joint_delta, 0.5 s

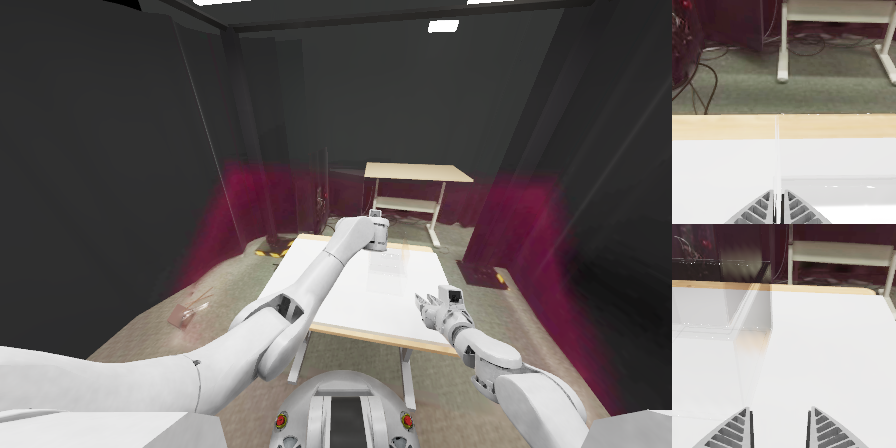R joints -105 -10 5 -137 17 -42 -10, 348 -279 94, 86 -5 -50, -7 -100 -1, 34. L joints 37 -11 34 -82 -42 56 49, 559 -122 188, 77 -15 -62, -20 -98 0, 3. Base. Camera -117 27 664, 87 0 -50, 0 -100 0

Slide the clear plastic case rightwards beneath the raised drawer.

R500500500500500500500502 L501500500499500500500514 B500500500
